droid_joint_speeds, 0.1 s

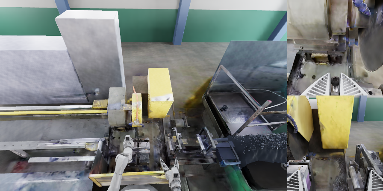R joints -128 3 9 -163 6 -17 6, 334 -260 534, 92 0 -38, 0 -100 -1, 119. L joints 50 -4 19 -116 -25 62 43, 600 93 402, 76 6 -64, 7 -100 -1, 16. Camera -42 -15 1678, 70 -4 -71, -4 -100 2

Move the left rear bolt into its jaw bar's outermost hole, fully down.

[0.00, 0.00, 0.00, 0.00, 0.00, 0.00, 0.00, 0.01, 0.02, 0.03, 0.00, 0.03, -0.01, -0.05, -0.03, 0.91]
